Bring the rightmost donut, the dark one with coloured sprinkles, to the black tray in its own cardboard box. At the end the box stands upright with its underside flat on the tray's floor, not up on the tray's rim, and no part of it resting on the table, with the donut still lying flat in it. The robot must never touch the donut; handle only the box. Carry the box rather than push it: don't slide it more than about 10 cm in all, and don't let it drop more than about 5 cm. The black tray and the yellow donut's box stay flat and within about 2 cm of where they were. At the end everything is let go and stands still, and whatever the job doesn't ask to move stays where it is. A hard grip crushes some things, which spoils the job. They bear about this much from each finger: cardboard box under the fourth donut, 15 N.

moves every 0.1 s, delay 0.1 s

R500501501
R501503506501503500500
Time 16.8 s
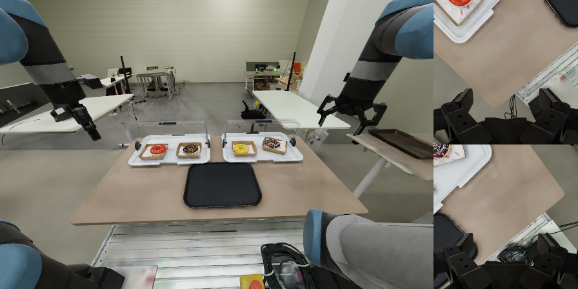C536 R600560346501600502577500436085 L400560340501600502576501435085

R502507512501506499500
R502511519502510499500
R502516524502512499500
R502520529502515499500
R501524532503518499500
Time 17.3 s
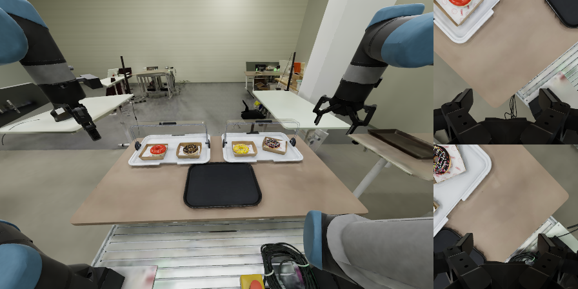C536 R601564354503600505568502427085 L400560340501600502576501435085

R499528535504520499500
R498531537505522499500
R496534538504522500500
R494536538505524500500
R491538537506524501500
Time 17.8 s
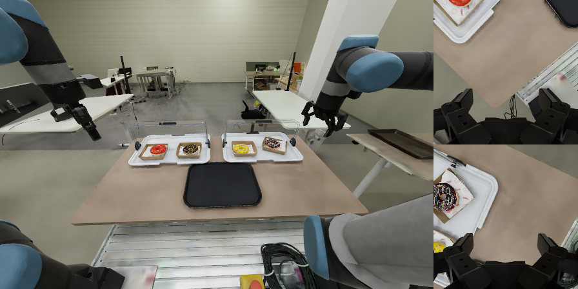C536 R601576371507599511541507409085 L400560340501600502576501435085

R489539536506525501500
R488540533506524502500
R486540530506524502500
R485540527507523503500
R484539524506522503500
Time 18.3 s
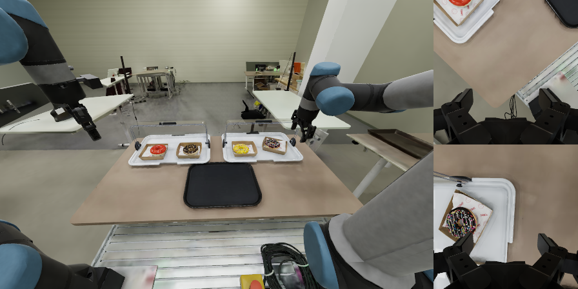C536 R596592388510598519503518402085 L400560340501600502576501435085

R484537520506520504500
R484534516505519504500
R485531512505517504500
R487527509504514503500
R489523506503511502500
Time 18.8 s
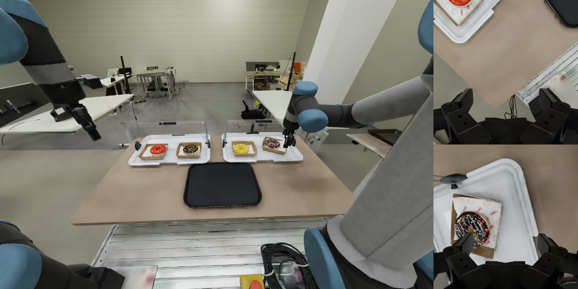C536 R589607397511596525473527408085 L400560340501600502576501435085

R492517504502508502500
R495512501501505501500
R498507499
R499504498
R499503497
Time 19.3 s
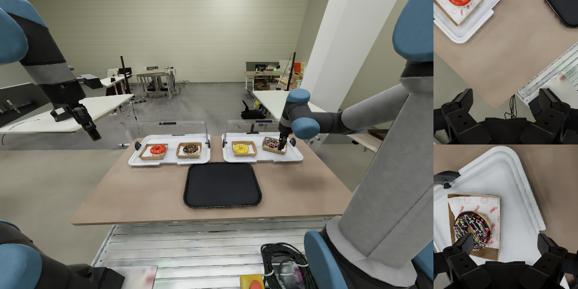C536 R586611399512595528463530412085 L400560340501600502576501435085

R499503497
R499502498
hold
hold
R502506502500501500460
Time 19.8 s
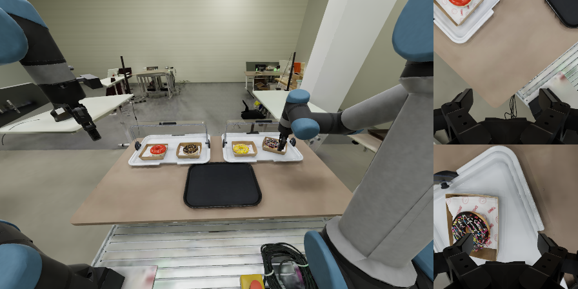C536 R586612399512596527463530412085 L400560340501600502576501435085

R504511505500501500460
R505514508500500500460
R506513508500500500460
R506513509500500500460
R504508506500500500471
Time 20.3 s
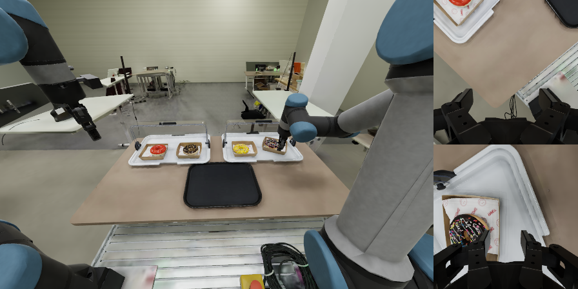C536 R588617401512596527463529412035 L400560340501600502576501435085

R504508507500500500485
R505508507
R506511509
R505510508
R505509508
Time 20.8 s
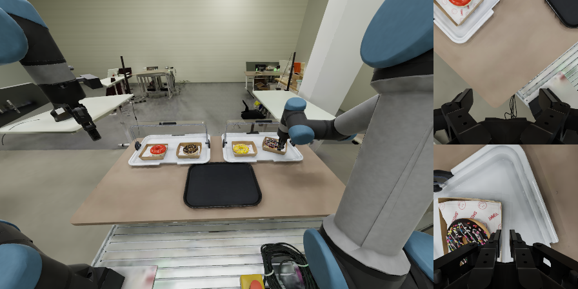C536 R589622403512596526463529412013 L400560340501600502576501435085

R505508507
R504505506
R502505505
R502505504
R502506504
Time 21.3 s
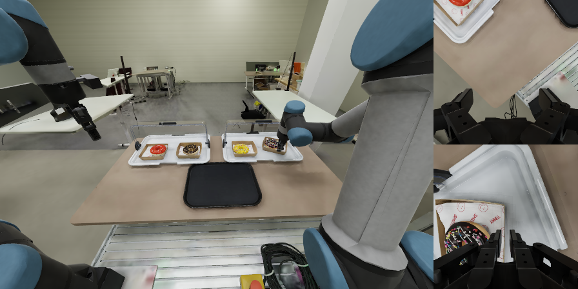C536 R590626405512596526463529412013 L400560340501600502576501435085

R502506504
R502506504
R502505503
R502503503
R501503503
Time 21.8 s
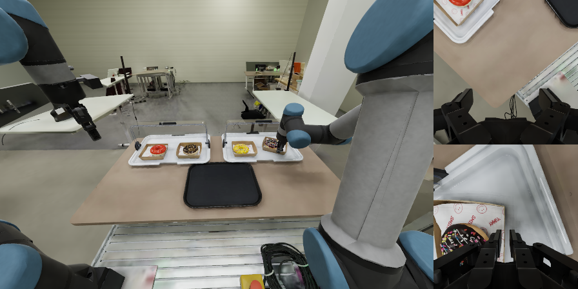C536 R591629406512596526463529412013 L400560340501600502576501435085

R501503503
R501503503
R502502503
R502502503
R501502503
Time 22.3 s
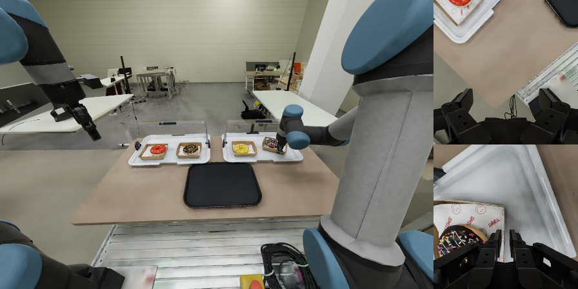C536 R591630406512596526463529412013 L400560340501600502576501435085

R501502503
R501501503
R501501503
R501501503
R501502502
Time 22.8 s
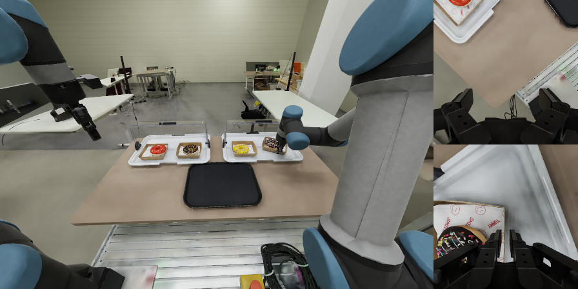C536 R591631407512596526463529412013 L400560340501600502576501435085

R501502502
R501502503
R501502502
R501501502
R501500502
